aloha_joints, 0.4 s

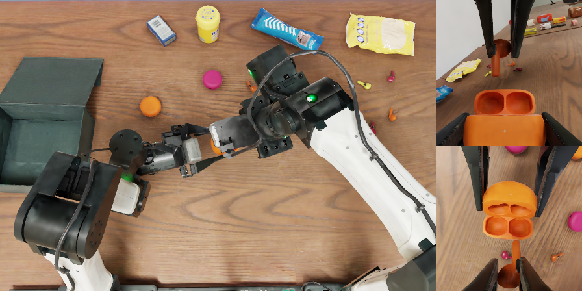R joints 31 94 84 -60 -12 -78, 302 -28 191, 17 35 -92, 91 31 28, 16. L joints -14 110 26 83 62 15, 299 20 146, 23 -97 -1, -94 -22 -25, 49. Camera 31 31 906, 33 -1 -94, -1 -100 1
[-0.247, 1.914, 0.449, 1.442, 1.085, 0.270, 0.54, 0.535, 1.644, 1.458, -1.044, -0.211, -1.366, 0.17]

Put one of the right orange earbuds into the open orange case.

[-0.247, 1.914, 0.449, 1.442, 1.085, 0.270, 0.42, 0.573, 1.643, 1.407, -0.976, -0.206, -1.316, 0.12]
